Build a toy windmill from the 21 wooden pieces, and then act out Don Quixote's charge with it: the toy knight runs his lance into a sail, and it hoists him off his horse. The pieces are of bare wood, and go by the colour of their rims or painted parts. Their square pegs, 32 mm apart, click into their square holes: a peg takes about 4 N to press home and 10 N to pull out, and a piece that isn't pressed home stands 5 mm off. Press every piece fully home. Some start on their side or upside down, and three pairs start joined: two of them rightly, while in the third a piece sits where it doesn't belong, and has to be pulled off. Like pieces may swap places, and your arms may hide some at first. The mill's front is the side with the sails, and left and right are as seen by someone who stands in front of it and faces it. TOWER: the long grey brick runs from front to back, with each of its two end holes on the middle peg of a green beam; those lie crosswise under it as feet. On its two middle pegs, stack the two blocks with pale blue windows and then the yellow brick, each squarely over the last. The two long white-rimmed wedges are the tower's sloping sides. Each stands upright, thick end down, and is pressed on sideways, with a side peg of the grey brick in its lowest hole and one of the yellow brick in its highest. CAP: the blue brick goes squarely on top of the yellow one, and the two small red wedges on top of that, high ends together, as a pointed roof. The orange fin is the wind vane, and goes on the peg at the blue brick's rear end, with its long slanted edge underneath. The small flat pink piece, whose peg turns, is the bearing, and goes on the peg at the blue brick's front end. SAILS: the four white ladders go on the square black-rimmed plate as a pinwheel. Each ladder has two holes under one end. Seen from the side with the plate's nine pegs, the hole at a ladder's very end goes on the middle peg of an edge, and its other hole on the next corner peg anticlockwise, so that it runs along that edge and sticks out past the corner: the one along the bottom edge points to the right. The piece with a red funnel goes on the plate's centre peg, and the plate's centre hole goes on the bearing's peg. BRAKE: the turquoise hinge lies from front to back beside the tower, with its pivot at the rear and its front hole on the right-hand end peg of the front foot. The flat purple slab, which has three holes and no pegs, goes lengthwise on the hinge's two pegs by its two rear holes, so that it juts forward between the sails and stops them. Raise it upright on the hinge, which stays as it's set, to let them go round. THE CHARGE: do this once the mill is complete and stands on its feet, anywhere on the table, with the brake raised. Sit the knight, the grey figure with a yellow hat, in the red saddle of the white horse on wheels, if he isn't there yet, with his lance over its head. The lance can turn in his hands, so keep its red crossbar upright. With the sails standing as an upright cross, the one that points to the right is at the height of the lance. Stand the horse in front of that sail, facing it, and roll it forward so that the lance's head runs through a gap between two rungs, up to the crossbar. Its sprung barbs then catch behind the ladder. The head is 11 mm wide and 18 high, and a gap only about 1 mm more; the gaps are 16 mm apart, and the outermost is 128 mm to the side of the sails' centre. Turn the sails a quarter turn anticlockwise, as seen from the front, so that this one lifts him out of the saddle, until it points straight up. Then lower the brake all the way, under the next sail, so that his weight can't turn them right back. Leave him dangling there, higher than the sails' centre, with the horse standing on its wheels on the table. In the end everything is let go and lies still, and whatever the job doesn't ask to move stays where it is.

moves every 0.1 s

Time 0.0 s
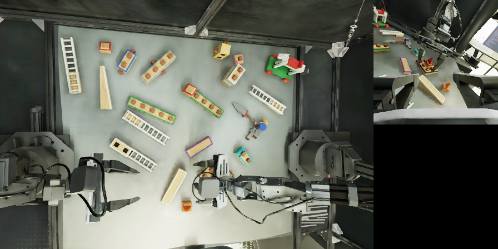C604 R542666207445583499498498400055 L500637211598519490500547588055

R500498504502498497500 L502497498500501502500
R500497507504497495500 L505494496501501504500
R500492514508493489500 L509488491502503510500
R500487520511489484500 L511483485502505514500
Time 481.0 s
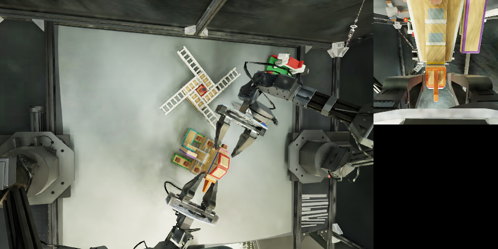C604 R557638228454503411589500454049 L548636215547500588588500453031

R498500502
R498500502
R499500502
hold
L501500498
hold
R501500503
R502500504
R505500507
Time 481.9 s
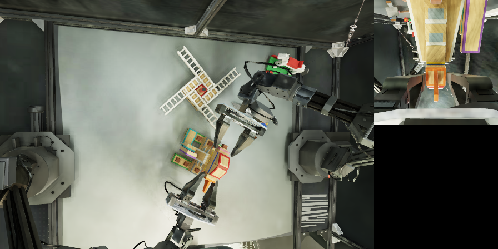C604 R556638229454503412589500453049 L548636215547500588588500453031

R507501512
R510499517502498498500
R513499520503495495500
R514502521509490487492
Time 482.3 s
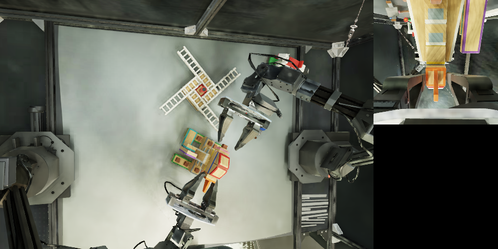C604 R559637234458508410590498457048 L548636215547500588588500453031

R515506520515486480492
R512514524526486470495
R510521528535487464500
R501524536544493464500
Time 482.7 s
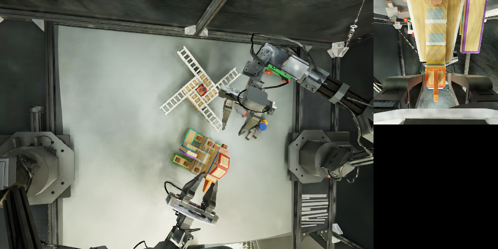C604 R563641244481549415590474465042 L548636215547500588588500453031

R494526540548497466500
R484521548551505472500
R478517556553510477500
R474507556549513485500
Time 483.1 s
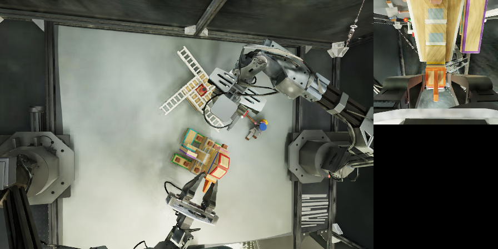C604 R558647261501592460576473440042 L548636215547500588588500453031

R473499553545514492500
R479496541533511497500
R484496530523507499500
R491500517512503500500
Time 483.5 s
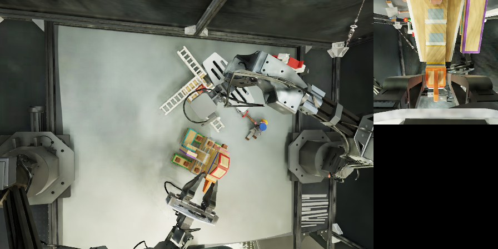C604 R551644273502600496566496425042 L548636215547500588588500453031

R495503508506501500500
R497504503
R498504501
R499504499
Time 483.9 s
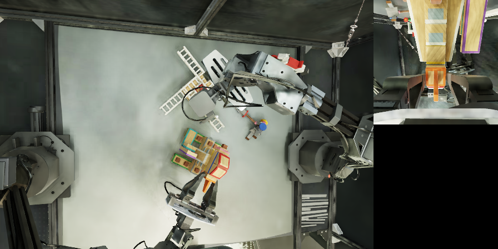C604 R551644275501600499565498424042 L548636215547500588588500453031

R498504499
R499503500
R499503499
hold
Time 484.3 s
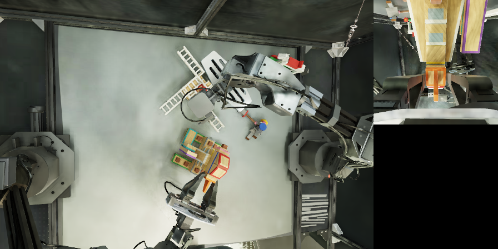C604 R550645275502600500565498424042 L548636215547500588588500453031

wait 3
R500503501
R500506501
R500512501
R501519500
R502525500
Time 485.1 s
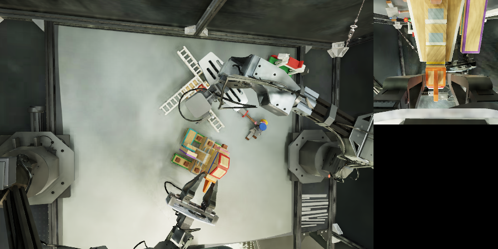C604 R549649275501600500565499424042 L548636215547500588588500453031

R503529500
R503531500
R503529500
R503527500
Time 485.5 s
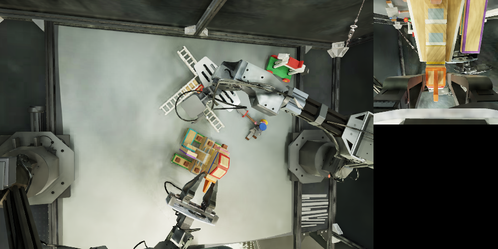C604 R549658275501600500566499424042 L548636215547500588588500453031

R503524500
R503521500
R503517500
R503513500
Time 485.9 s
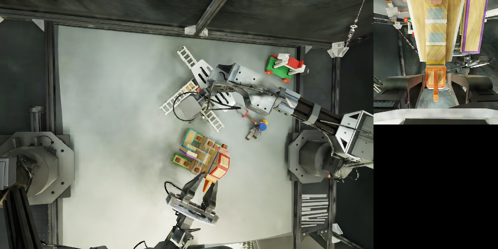C604 R549664275501600500566499424042 L548636215547500588588500453031

R504510500
R504506500
R504505500
R503502501
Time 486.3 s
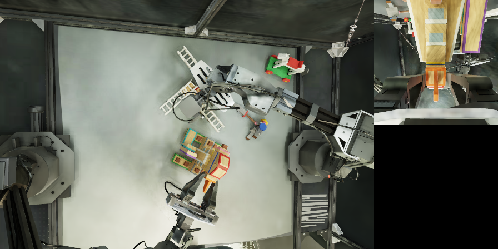C604 R549666275501600500566499424042 L548636215547500588588500453031

R503502501
R504502500
R504502500
R503502501
R502500501
hold
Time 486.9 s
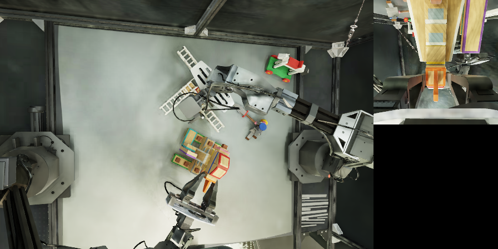C604 R550666275502600500566499424042 L548636215547500588588500453031

R501500501500500499460
R501500500500500499460
R500500500500500500473
R500500501500500500484
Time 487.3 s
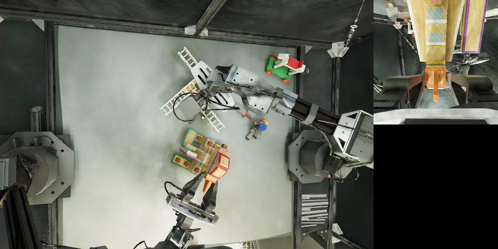C604 R550667275503600500566498425017 L548636215547500588588500453031

R499500500500500500484
R500500501500500500484
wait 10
R499499500
R500498500
R499494500
R499490500
R498481502
R496473502499501501490
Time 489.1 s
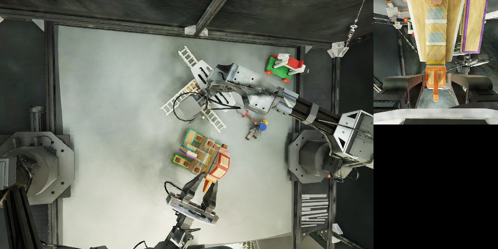C604 R550664275503600499566497425017 L548636215547500588588500453031

R497462502496504501490
R500456502493507500490
R507456499487511499490
R514460495481515497490
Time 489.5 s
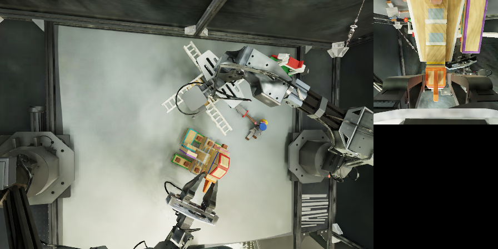C604 R551650275504599487559487420017 L548636215547500588588500453031

R520468492475517496490
R523474489472517496490
R523481487470517496490
R523485486469517496490
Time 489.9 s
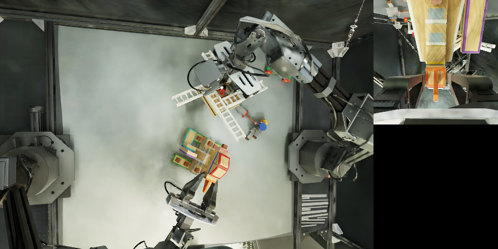C604 R559643272504589455539457419017 L548636215547500588588500453031

R520486485469516496490
R520489485468516496490
R517490484467516497490
R516489485466516497490
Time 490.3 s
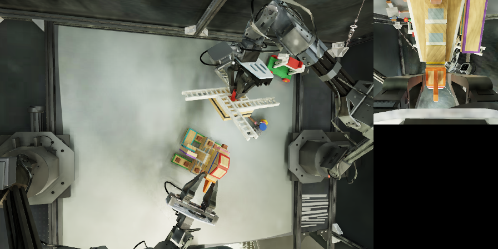C604 R565639268495567426521428434017 L548636215547500588588500453031

R513488487466516498490
R511488487466516498490
R507489488467517499490
R504490487467517499490
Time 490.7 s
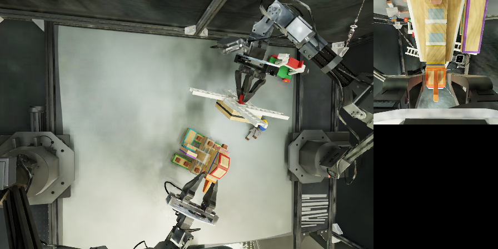C604 R569637265480535408507407463017 L548636215547500588588500453031

R500492485469517499490
R496494483472518499490
R493498477477515499490
R491499473482513500490
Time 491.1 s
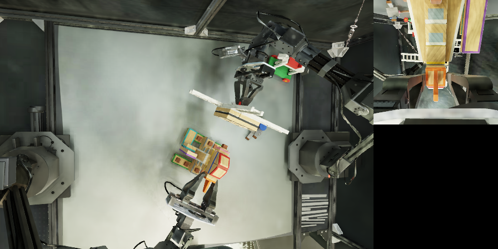C604 R568639259462506408499400493017 L548636215547500588588500453031

R490498470489509501490
R490497468493506501490
R491493472497502501490
R493490477
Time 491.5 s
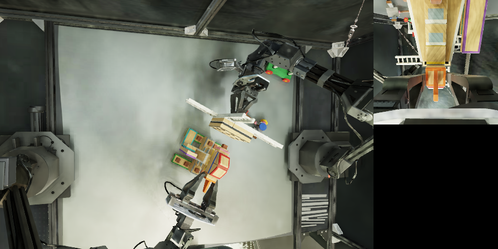C604 R565640251455500411497400501017 L548636215547500588588500453031

R496489485500500503490
R497489489501500503490
R499491491
R499491492
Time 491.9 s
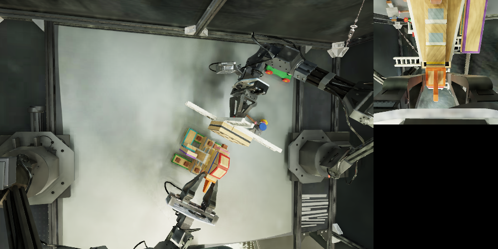C604 R564640249454500411498400501017 L548636215547500588588500453031

R500491493
R500491493
R500491494
R500491494
R500493495
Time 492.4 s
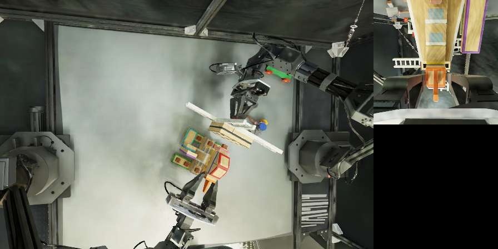C604 R564638248454500411499400500017 L548636215547500588588500453031

R500496497
R500498499
hold
hold
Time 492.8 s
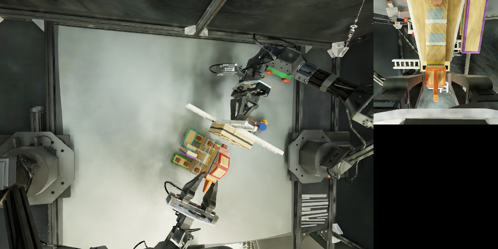C604 R564637248455500411500400501017 L548636215547500588588500453031

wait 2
R500500499
R499500498
R498500497
R497500496
R497501495
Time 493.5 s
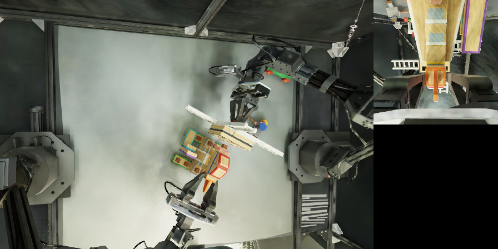C604 R564637247455499411500400501017 L548636215547500588588500453031

R496500495
R497500497
R498501498499500500490
hold
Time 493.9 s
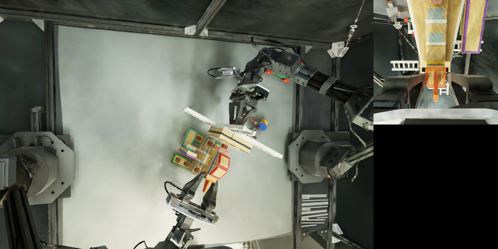C604 R563637245455499411500400501017 L548636215547500588588500453031

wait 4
R499502500
R498503500500500499490
R498503500
R498503499
R498503500
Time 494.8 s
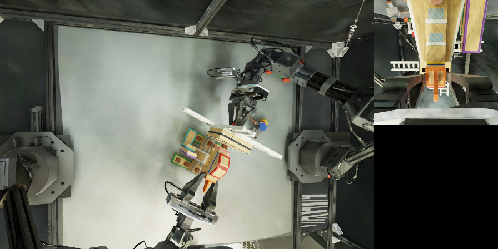C604 R563637245455499411500400501017 L548636215547500588588500453031

R498502499
R498502499
R498502499
R498502499
R498502499
R499502499
R500501498500499499490
R500503499
R499503499
R498502500
R498502500500500499490
R498501500
R498500499
R499501499
R500502499499499499490
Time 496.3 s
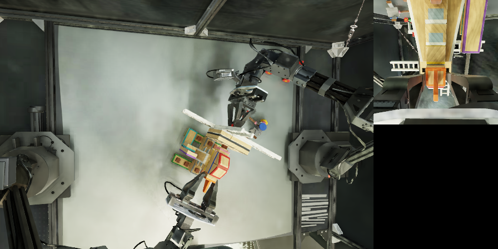C604 R562637244455499411500400501017 L548636215547500588588500453031

R499501498
R497502496500500499490
R496501495 L500500501
R496501494 L501499502
R497502494500499499490 L501500506
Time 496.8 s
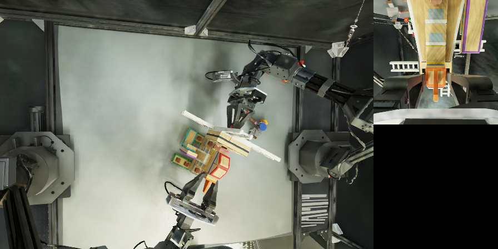C604 R561637243455499411500400502017 L548636215547500588588500453031

R496501492 L501500508500498500490
R496501491 L501500509
R496501488501497499490 L501500512
R495501487501497499490 L501500515500497500490
R496501486500496499490 L501501516500496500490
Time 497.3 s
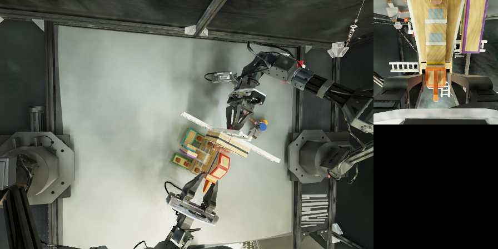C604 R561637242456499410500400502017 L548636215547500588588500453031

R496501485501496499490 L501500519500496500490
R500500500500500500490 L500500500500500500490
R500500500
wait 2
R500500500
hold
R501501502 L500500500
R502500503
R503500504 L499500500
R503500505
R502500504
R502500503
R502501503
R502500504
R502500504
R502501504
R502501503
R501501503
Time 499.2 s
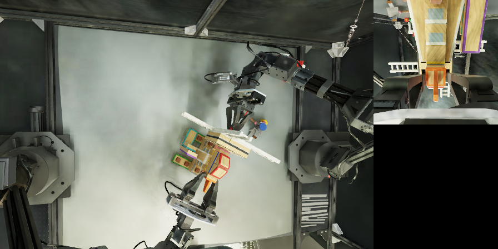C604 R561637242456499410500400502017 L548636215547500588588500453031

R501501503
R501501503
R501501503500500500520 L500500499500500500519
R500501502500500499520 L500500499500500500519
R500500502500501499516 L500500499500500500517
R498501499
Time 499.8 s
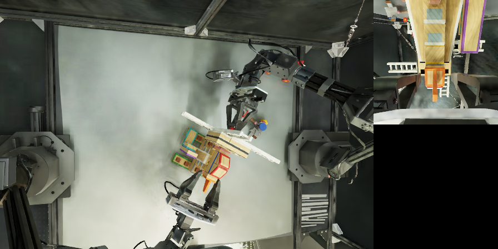C604 R562637244456498410500400502035 L548636215546500589589500454049

R497501497
R498500496
R498500497
R499500497
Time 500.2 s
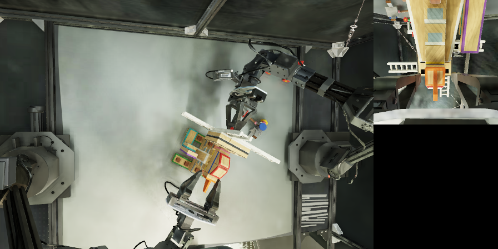C604 R562637244456499410500400502035 L548636215546500589589499454049

R499500498
R500500497
R500500498
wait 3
R501500502 L498500498
R502499503 L497501495
R505500508 L493500489
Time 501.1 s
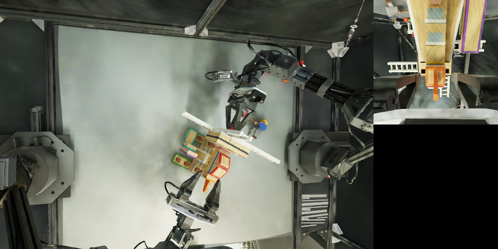C604 R562637243456499410499400502035 L547636214547500589589499453049

R507500513 L491501482
R513501519504499499500 L487495475
R518504525507498497500 L484490472499499500500
R530508529517495493510 L476477476493496500500
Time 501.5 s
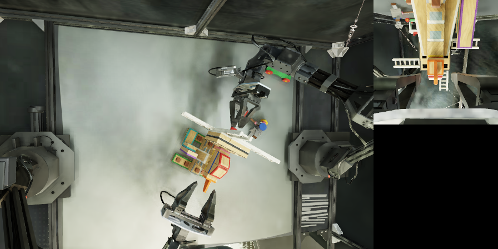C604 R566639247460505409496400497037 L543635207546501589589499454049

R541510530525492489510 L469465483488493501500
R554510538536490484506 L455460497476488502500
R562511545542488481500 L444463509468484504500
R566509552545490479500 L432479517458482506500
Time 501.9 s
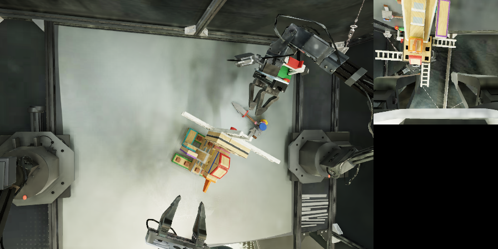C604 R585644259478547415480412456044 L528623206532529590595490470049

R567506557545492479500 L424495519452482507500
R567501559543494479500 L419510510448483507500
R566497560541496479500 L418518502446483507500
R567496560539497480500 L419522488446483506500
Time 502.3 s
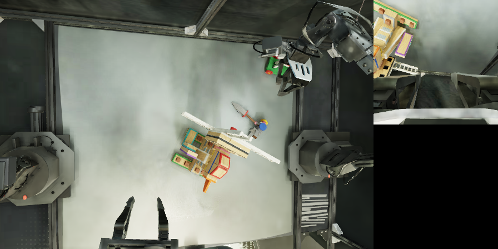C604 R607645277502585447469450419044 L500625208513580559599486498049

R567496559538498480500 L421523477446484506500
R563500550532499482500 L430519468452486505500
R557502542527499484500 L440516465458488505500
R543505530519500489500 L457512470469492504500
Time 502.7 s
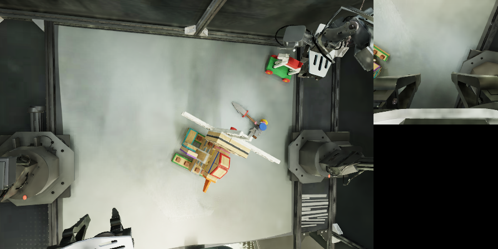C604 R626646293521596481467489406044 L477630198505599509598494518049

R532506521514500492500 L470509478478494503500
R519503512508500496500 L484508487489497503500
R510500507504501498500 L493507493495498503500
R506499505 L498506497499499503500
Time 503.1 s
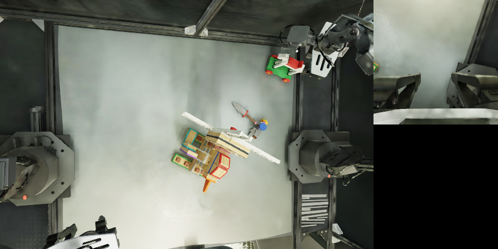C604 R631647296525596489468498405044 L471630194504600495598497522049

R506499504 L499505497499499503500
R506499504 L499505498
R506499504 L499505498
R504499503 L499505498
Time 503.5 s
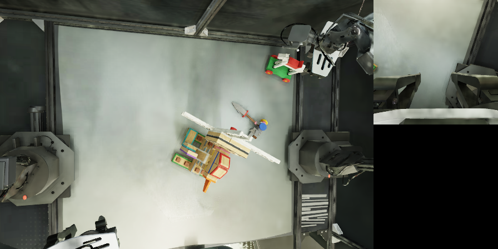C604 R632647296526596489467498406044 L471631194503600494597498523049

R502499502 L500504499
hold
hold
hold
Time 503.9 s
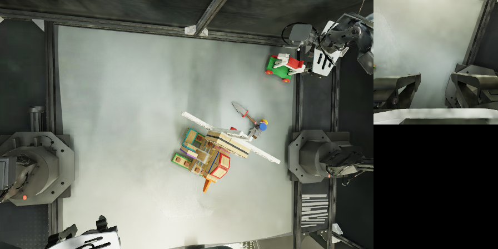C604 R633647297526596490466499406044 L471632194502600494597499523049

hold
R500502500
R501504500
R502510499
R504514499
R505518498
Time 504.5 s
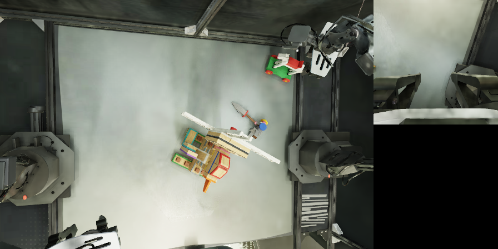C604 R633650297525596491466500406044 L471632194502600494597499523049

R505521497
R505521497
R504521497
R504519497
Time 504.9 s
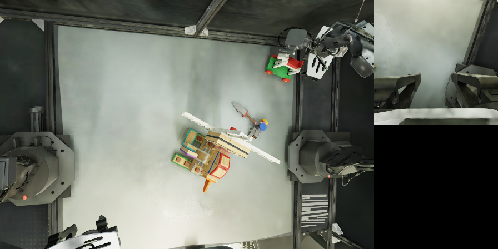C604 R635655297525597492466500406044 L471632194502600494597499523049

R503516497
R503513497
R502511498
R502509497
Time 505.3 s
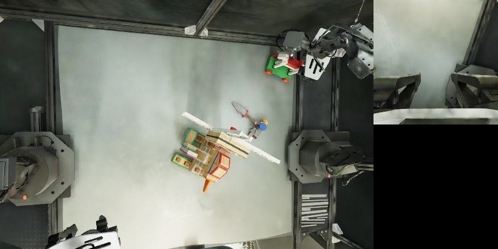C604 R635657296525597492466501406044 L471632194502600494597499523049

R501507498
R501506498
R501506498
R501506498
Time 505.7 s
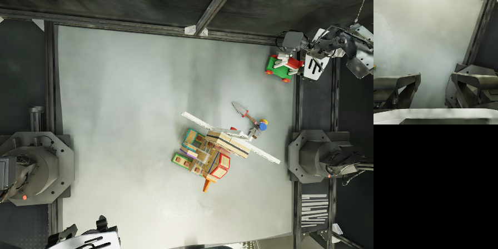C604 R635658296525596491466500406044 L471632194502600494597499523049

R501504498
R501502499
R501502499
hold
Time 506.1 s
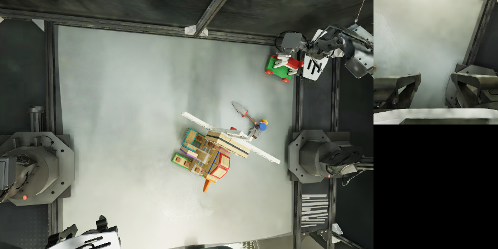C604 R636659296526596490466499406044 L471632194502600494597499523049

hold
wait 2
R500499500500500500460
R499500500500500500460
R499500500500500500469
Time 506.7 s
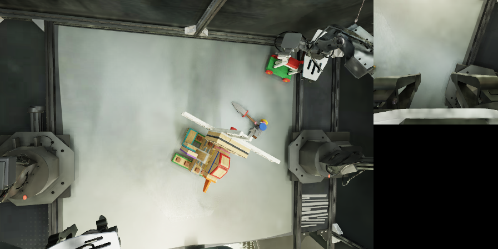C604 R636659296526596490466499406022 L471632194502600494597499523049

R500499500500500500479
R500500500500500500479
R499500500500500500479
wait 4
R500499500
R500498500
R499495500
R498494500
R489489502501494500490
R481486503501489501490
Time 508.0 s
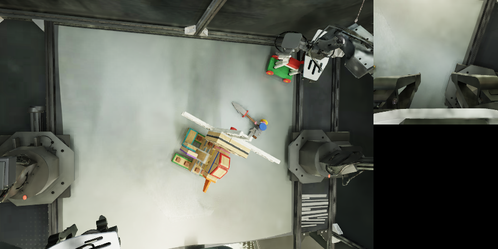C604 R635658295527596489468499405022 L471632194502600494597499523049

R463484505501480501490
R449483506501472501490
R435486507501466501490
R427487507501462501490
